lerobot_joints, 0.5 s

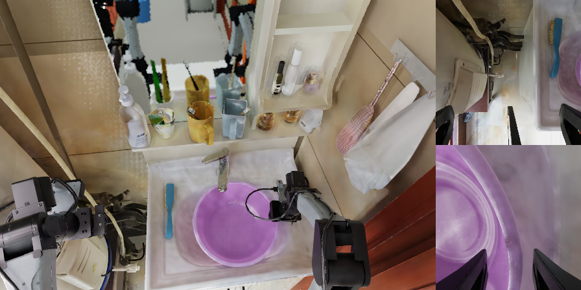R joints -9 102 59 -36 -12 -2, 341 -267 23, 21 18 -96, -7 -98 -20, 43. L joints 14 77 98 -83 7 11, 278 298 309, 47 -1 -88, 2 -100 2, 98. Camera -26 2 958, 61 -8 -79, -13 -99 0
{"right_j1.pos": -9.0, "right_j2.pos": 102.1, "right_j3.pos": 59.0, "right_j4.pos": -36.3, "right_j5.pos": -12.4, "right_j6.pos": -2.2, "right_grip.pos": 44, "left_j1.pos": 13.8, "left_j2.pos": 77.3, "left_j3.pos": 98.1, "left_j4.pos": -83.1, "left_j5.pos": 7.1, "left_j6.pos": 11.0, "left_grip.pos": 100}

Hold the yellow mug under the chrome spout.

{"right_j1.pos": -3.1, "right_j2.pos": 82.8, "right_j3.pos": 59.6, "right_j4.pos": -44.7, "right_j5.pos": -7.1, "right_j6.pos": -0.9, "right_grip.pos": 44, "left_j1.pos": 13.8, "left_j2.pos": 77.3, "left_j3.pos": 98.1, "left_j4.pos": -83.1, "left_j5.pos": 7.1, "left_j6.pos": 11.0, "left_grip.pos": 100}
